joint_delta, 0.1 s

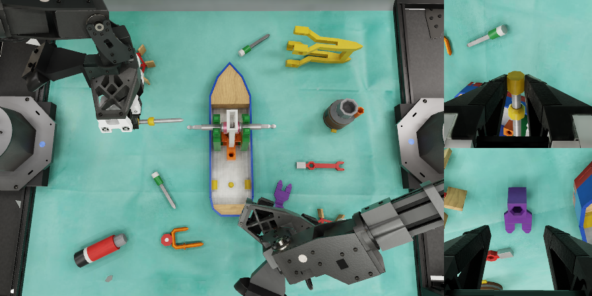R joints 27 24 6 -10 73 -37, -147 -107 65, 25 -11 -96, 36 93 -1, 43. L joints 19 -3 27 -23 76 -157, 21 169 147, -39 2 -92, 92 7 -39, 13. Camera -133 2 687, 19 1 -98, 1 -100 -1

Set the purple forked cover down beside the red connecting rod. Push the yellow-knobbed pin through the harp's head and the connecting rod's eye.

R500499496499501501501 L500500500500500500487
